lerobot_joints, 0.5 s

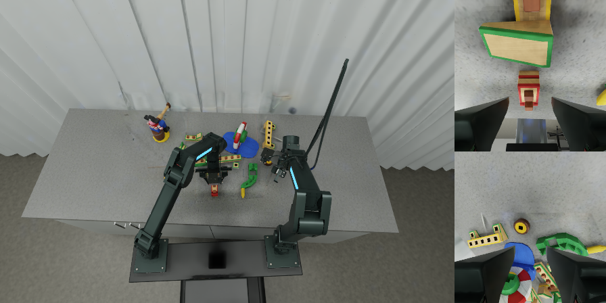R joints -7 86 54 -36 -3 -67, 327 -289 190, 33 1 -95, -82 50 -28, 41. L joints -32 150 116 -78 14 151, 305 11 55, -49 -1 -87, 1 -100 0, 58. Camera -93 -45 1137, 46 -1 -89, -3 -100 -1
{"right_j1.pos": -7.2, "right_j2.pos": 85.6, "right_j3.pos": 54.1, "right_j4.pos": -35.9, "right_j5.pos": -2.6, "right_j6.pos": -66.6, "right_grip.pos": 48, "left_j1.pos": -32.3, "left_j2.pos": 150.4, "left_j3.pos": 115.6, "left_j4.pos": -77.7, "left_j5.pos": 14.1, "left_j6.pos": 150.6, "left_grip.pos": 67}

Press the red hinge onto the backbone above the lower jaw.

{"right_j1.pos": -7.2, "right_j2.pos": 85.6, "right_j3.pos": 54.1, "right_j4.pos": -35.9, "right_j5.pos": -2.6, "right_j6.pos": -66.6, "right_grip.pos": 47, "left_j1.pos": -33.1, "left_j2.pos": 150.3, "left_j3.pos": 109.9, "left_j4.pos": -71.9, "left_j5.pos": 14.3, "left_j6.pos": 149.9, "left_grip.pos": 67}
